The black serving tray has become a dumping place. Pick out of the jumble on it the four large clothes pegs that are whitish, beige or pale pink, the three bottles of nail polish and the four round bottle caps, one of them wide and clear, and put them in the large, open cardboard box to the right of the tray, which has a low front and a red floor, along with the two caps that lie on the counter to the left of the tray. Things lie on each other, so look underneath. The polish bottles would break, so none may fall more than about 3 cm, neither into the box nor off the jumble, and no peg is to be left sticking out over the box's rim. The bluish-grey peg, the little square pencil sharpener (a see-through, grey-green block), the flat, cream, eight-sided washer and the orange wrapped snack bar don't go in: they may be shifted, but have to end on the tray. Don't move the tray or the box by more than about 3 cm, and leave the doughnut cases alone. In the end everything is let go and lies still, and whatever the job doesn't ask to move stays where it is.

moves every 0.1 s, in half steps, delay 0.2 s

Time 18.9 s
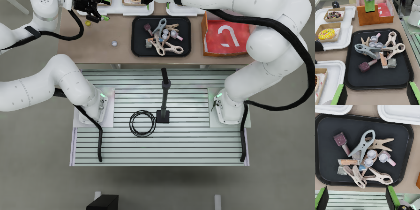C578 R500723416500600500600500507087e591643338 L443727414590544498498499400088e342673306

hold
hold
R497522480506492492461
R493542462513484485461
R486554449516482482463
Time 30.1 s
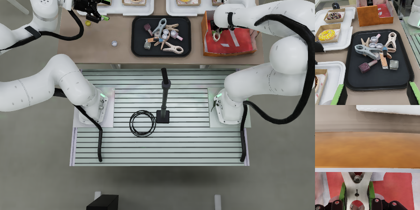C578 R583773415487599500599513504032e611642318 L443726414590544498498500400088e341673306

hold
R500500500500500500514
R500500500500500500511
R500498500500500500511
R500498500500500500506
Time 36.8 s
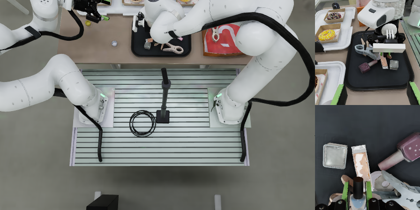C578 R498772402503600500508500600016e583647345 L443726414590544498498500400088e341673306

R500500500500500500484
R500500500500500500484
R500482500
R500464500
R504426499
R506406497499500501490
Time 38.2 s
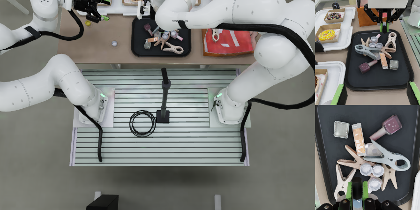C578 R505747403501600500508500600016e595642333 L443726414590544498498500400088e341673306

hold
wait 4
R528492498
R558484496499498501490
R578478494
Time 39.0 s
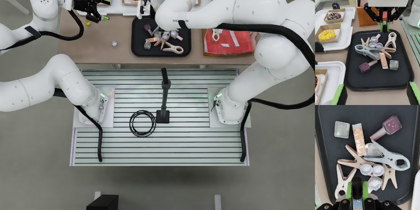C578 R507747403501600500508500600016e597642330 L443726414590544498498500400088e341673306

R574482492497498503490
R569490491
R571492495497498500490
R572492494497496500490
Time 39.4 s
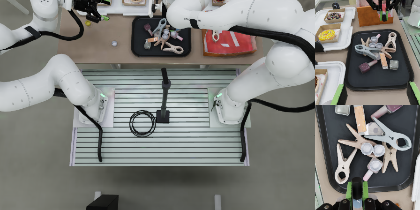C578 R522743402500600498507502600016e605641322 L443726414590544498498500400088e341673306

R571494492
R572498494497498500490
R572498491
R572500494497498500490
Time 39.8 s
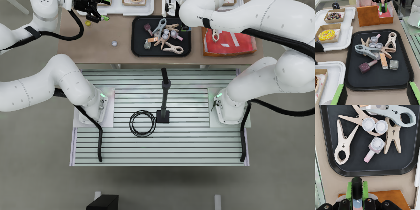C578 R537741400500600496505504600016e612642315 L443726414590544498498500400088e341673306

R572500494
R575500494497496500490
R574500492
R572500494
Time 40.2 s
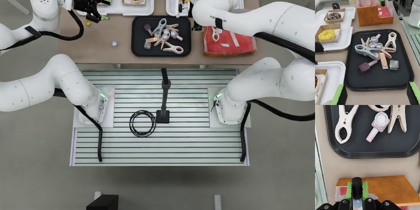C578 R551741399500600494504506600016e619644307 L443726414590544498498500400088e341673306

R572500494499498499490
R574500492
R574498495497496500490
R572500494
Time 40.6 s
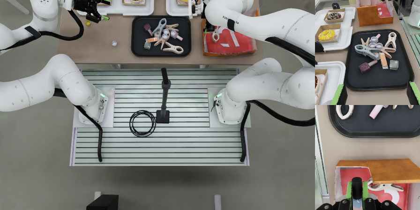C578 R566741398501600492503508600016e624647300 L443726414590544498498500400088e341673306

R574500492497498500490
R574500492
R572500494497498500490
R572500494
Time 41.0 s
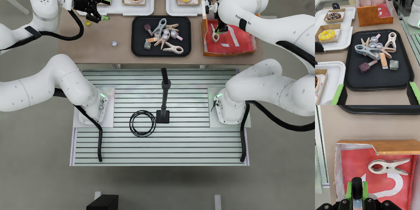C578 R581741397500600491501509600016e627651294 L443726414590544498498500400088e341673306

R572502494497496500490
R574500492
R574500492497498500490
R574500492
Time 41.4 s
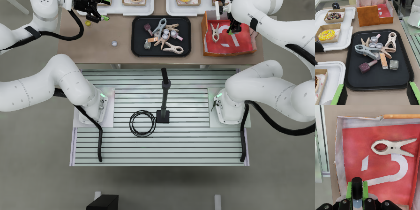C578 R596741396500599489499511599016e628653289 L443726414590544498498500400088e341673306

R569514494497496500490
R567524494
R564532494
R545546498
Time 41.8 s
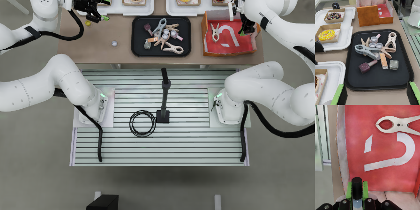C578 R610744394500599486498514599016e628655286 L443726414590544498498500400088e341673306

R527562499499498499490
R517570500
R513568502
R507562501
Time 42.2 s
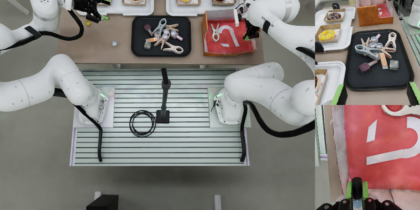C578 R617755393501599485497515599016e627654288 L443726414590544498498500400088e341673306

R503556500
R503544503
R503522503
R503520500
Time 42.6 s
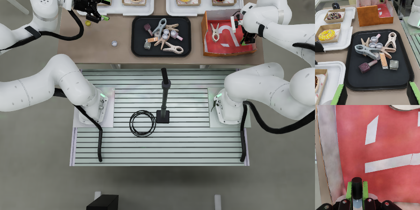C578 R618766394501599486497514599016e626651293 L443726414590544498498500400088e341673306

R503520500
R501524499
R501518501e508498511
R501516501e508500509
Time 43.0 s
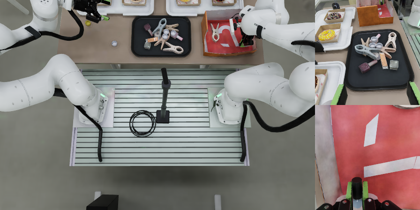C578 R618770394501599486497514599016e626649296 L443726414590544498498500400088e341673306

R501516501
R500516500
R501514501
R503508500
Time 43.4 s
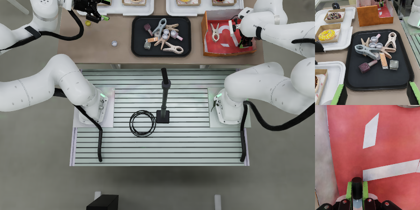C578 R618773394501599486497514599016e626648299 L443726414590544498498500400088e341673306

R503504500
hold
hold
R500500500500500500517
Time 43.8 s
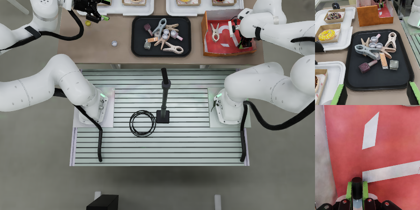C578 R618774394501599486497514599016e626648300 L443726414590544498498500400088e341673306

R500500500500500500517
R500498500500500500517
R500498500500500500510
R500450500
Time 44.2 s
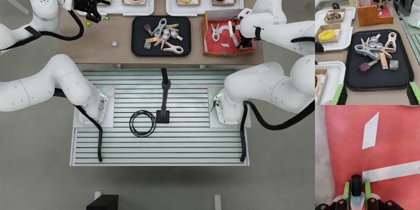C578 R618774394501599486497514599031e626649298 L443726414590544498498500400088e341673306

R499404499
R494372497
R492382494
R460406497500502500500
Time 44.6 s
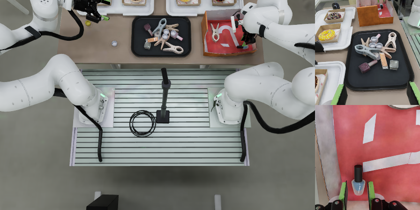C578 R618758394500599487497513599032e628653291 L443726414590544498498500400088e341673306

R429416496501506499500
R418454493501506499500
R427484496501506499500
R431502498503506500500
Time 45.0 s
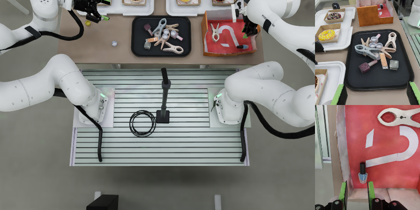C578 R606741393501599488500512599032e630656285 L443726414590544498498500400088e341673306

R426500499503506500500
R425498498503506500500
R429500499503506500500
R426500499503506500500
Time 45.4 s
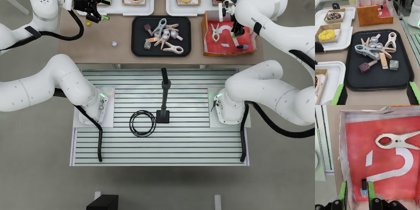C578 R592741393500599490505510599032e630655287 L443726414590544498498500400088e341673306

R428502498501508499500
R426500499501506499500
R426500499503506500500
R426500499503506500500
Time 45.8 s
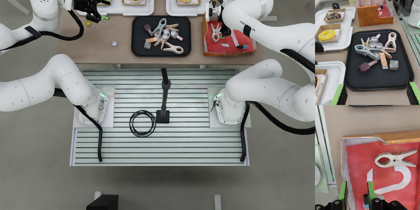C578 R577741392501600492509508599032e629653291 L443726414590544498498500400088e341673306

R428500498503506500500
R425500498501506499500
R428500498503506500500
R428502498503506500500
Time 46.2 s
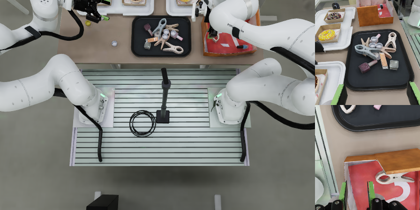C578 R562741392500600494514506599032e626649296 L443726414590544498498500400088e341673306

R428504498503506500500
R425508498501506499500
R425510498500506500500
R431520498501508501500
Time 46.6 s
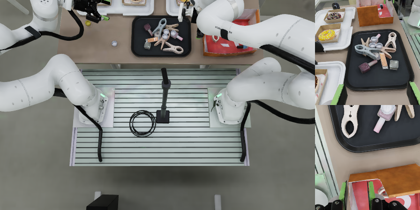C578 R548742392501600496518503598032e621646302 L443726414590544498498500400088e341673306

R435528499503508500500
R436532498503506500500
R459518498
R472518500501502501500
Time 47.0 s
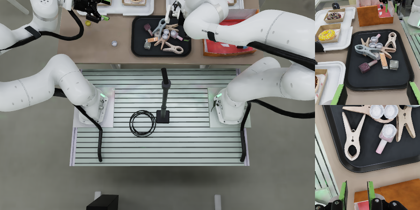C578 R534747391500600498523502597032e615643309 L443726414590544498498500400088e341673306

R475522497503504500500
R466532497
R472526500
R480516503500502500500
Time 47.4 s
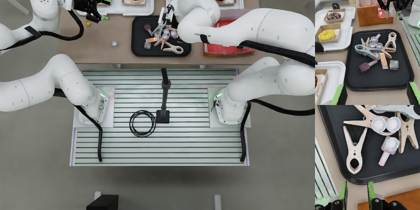C578 R528752391500600499525501597032e610642313 L443726414590544498498500400088e341673306

R484512498
R486512497500502500500
R487510498
R489510500
